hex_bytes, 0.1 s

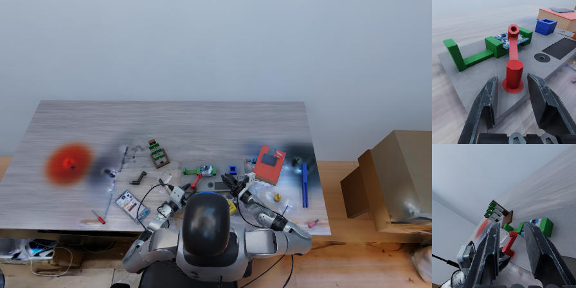R 19 918 374, -67 1 74, 48 77 42, 25. L -126 1018 359, 61 23 76, 78 -1 -63, 31. Camera 1049, -2 87 50, 100 2 0

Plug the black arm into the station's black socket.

800800800800800800B168018057907F580680A9AC
